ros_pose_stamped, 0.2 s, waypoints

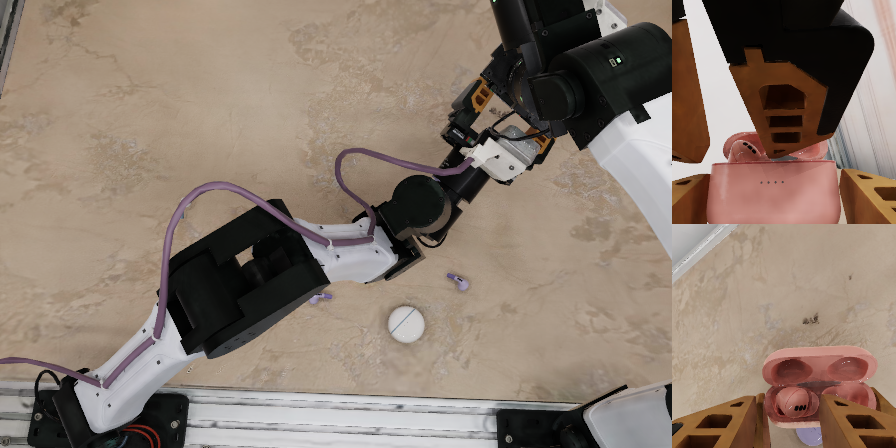R 385 -186 242, 57 -15 -81, -56 -79 -25, 30. L 378 -192 208, 75 -57 35, -50 -82 -26, 60. Camera 18 16 802, 31 0 -95, 4 -100 1
right_pose: {position: {x: 0.3851, y: -0.1855, z: 0.2417}, orientation: {x: -0.894, y: 0.325, z: -0.308, w: 0.027}}
right_gripper: {position: 0.0297}
left_pose: {position: {x: 0.3777, y: -0.1922, z: 0.2084}, orientation: {x: 0.510, y: -0.257, z: 0.807, w: 0.150}}
left_gripper: {position: 0.0603}

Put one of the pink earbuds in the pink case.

right_pose: {position: {x: 0.3855, y: -0.1955, z: 0.2617}, orientation: {x: -0.895, y: 0.326, z: -0.304, w: 0.024}}
right_gripper: {position: 0.0286}
left_pose: {position: {x: 0.3773, y: -0.1926, z: 0.2126}, orientation: {x: 0.503, y: -0.252, z: 0.813, w: 0.154}}
left_gripper: {position: 0.0538}
